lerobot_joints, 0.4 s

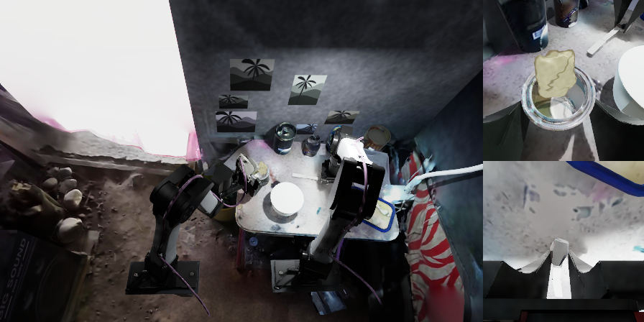R joints -18 111 74 -53 12 84, 328 -338 22, -5 -20 -98, -98 21 1, 22. L joints -36 118 36 72 21 4, 339 -86 48, 53 -83 -16, -84 -54 0, 71. Camera -124 8 975, 49 -3 -87, -2 -100 2
{"right_j1.pos": -18.2, "right_j2.pos": 111.1, "right_j3.pos": 74.1, "right_j4.pos": -52.6, "right_j5.pos": 11.9, "right_j6.pos": 84.1, "right_grip.pos": 25, "left_j1.pos": -35.6, "left_j2.pos": 117.6, "left_j3.pos": 35.6, "left_j4.pos": 71.9, "left_j5.pos": 21.4, "left_j6.pos": 3.7, "left_grip.pos": 82}

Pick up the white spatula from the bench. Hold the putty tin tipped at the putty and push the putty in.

{"right_j1.pos": -18.1, "right_j2.pos": 110.6, "right_j3.pos": 72.9, "right_j4.pos": -51.9, "right_j5.pos": 11.8, "right_j6.pos": 84.2, "right_grip.pos": 0, "left_j1.pos": -35.9, "left_j2.pos": 119.4, "left_j3.pos": 36.0, "left_j4.pos": 72.6, "left_j5.pos": 20.1, "left_j6.pos": 3.6, "left_grip.pos": 34}
